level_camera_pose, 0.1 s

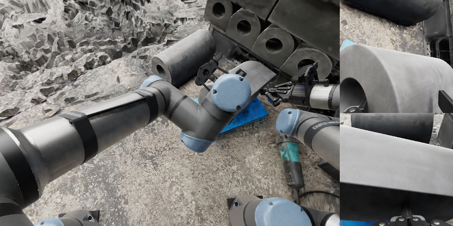R 391 578 394, -49 69 52, 73 0 68, 1. L 225 533 377, 29 77 57, 58 -62 53, 88. Camera 755, 4 89 46, 100 -4 0
R598644349451569552573500568001 L556633344529577557558438553088

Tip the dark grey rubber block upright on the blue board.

R599643350451569553573500568002 L559629346527579555560442555088
